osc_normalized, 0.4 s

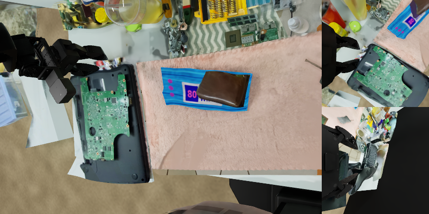R 379 -442 251, 76 32 -57, 39 -92 0, 92. L 320 488 42, -10 -7 -99, -63 77 1, 37. Camera 314 -186 849, -12 51 -85, -2 -86 -51

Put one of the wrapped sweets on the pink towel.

[0.000, 0.000, 0.000, 0.000, 0.000, 0.000, -1.00, 0.056, -0.134, -0.037, -0.055, 0.071, -0.762, 0.21]
